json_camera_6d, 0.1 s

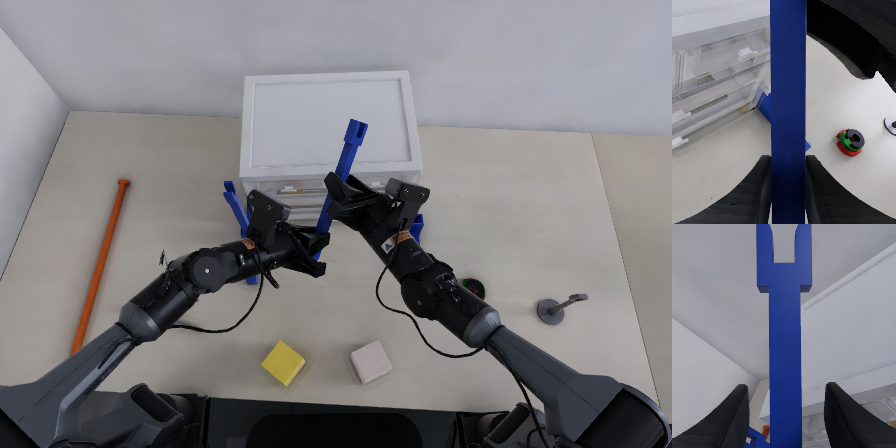R 10 -68 696, -54 -71 46, 63 2 78, 40. L -29 21 722, 71 -20 68, 69 41 -60, 16. Camera 937, 0 -41 -91
{"right": {"position": [0.010, -0.068, 0.696], "rotation": [0.559, -0.706, -0.435, 0.631, 0.023, 0.775], "gripper": 0.040}, "left": {"position": [-0.029, 0.021, 0.722], "rotation": [0.155, -0.892, -0.426, 0.691, 0.406, -0.598], "gripper": 0.016}}

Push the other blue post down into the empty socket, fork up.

{"right": {"position": [0.012, -0.067, 0.695], "rotation": [0.563, -0.705, -0.432, 0.630, 0.027, 0.776], "gripper": 0.040}, "left": {"position": [-0.030, 0.019, 0.720], "rotation": [0.156, -0.886, -0.437, 0.691, 0.414, -0.592], "gripper": 0.000}}
